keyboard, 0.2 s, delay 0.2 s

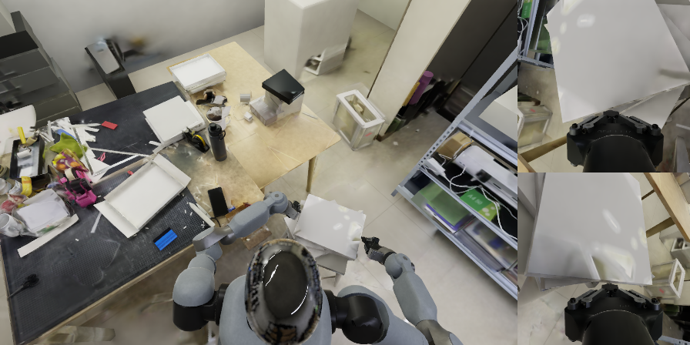R 527 1338 476, -13 72 68, 33 -62 71, 0. L 222 1335 616, 50 83 23, -56 52 -65, 0. Camera 1283, 0 84 55, 100 0 0

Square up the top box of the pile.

R> d1 f1 w9 q4 L> a8 s9 k3 q2 j1
